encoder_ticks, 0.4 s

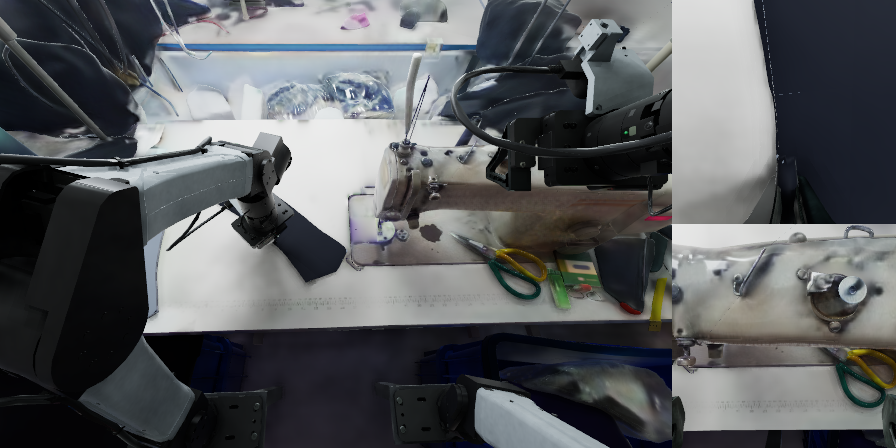R joints -12 76 97 -85 -6 -10, 269 -250 306, 45 1 -89, 0 -100 -1, 98. L joints -17 109 69 -48 -3 -62, 327 121 17, 4 4 -100, 71 -71 0, 9. Camera 64 -1 561, 47 -3 -88, -3 -100 2
1912,2918,3156,1084,1983,1932,98,1859,3291,2832,1498,2012,1345,9

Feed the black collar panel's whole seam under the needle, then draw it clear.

1912,2918,3156,1084,1983,1932,98,1860,3273,2813,1501,2007,1353,3
